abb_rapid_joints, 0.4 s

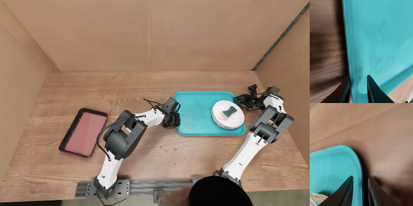R joints -41 151 122 -48 -44 -22, 486 -515 19, 57 42 -70, -4 -84 -54, 22. L joints -41 124 77 -17 21 -45, 324 -113 23, 7 -55 -83, -3 -84 55, 23. Camera -1 37 847, 50 -2 -87, -3 -100 1
T_ROB_R: MoveAbsJ [-40.7,151.3,122.5,-48.3,-44.0,-22.1], vmax, fine, tool0;
T_ROB_R: g_MoveTo 22.4;
T_ROB_L: MoveAbsJ [-41.5,124.2,77.1,-16.8,21.1,-45.2], vmax, fine, tool0;
T_ROB_L: g_MoveTo 23.0;

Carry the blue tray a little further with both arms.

T_ROB_R: MoveAbsJ [-43.5,147.1,120.7,-50.1,-45.5,-23.1], vmax, fine, tool0;
T_ROB_R: g_MoveTo 40.2;
T_ROB_L: MoveAbsJ [-40.8,118.0,75.7,-18.8,15.6,-45.7], vmax, fine, tool0;
T_ROB_L: g_MoveTo 39.6;
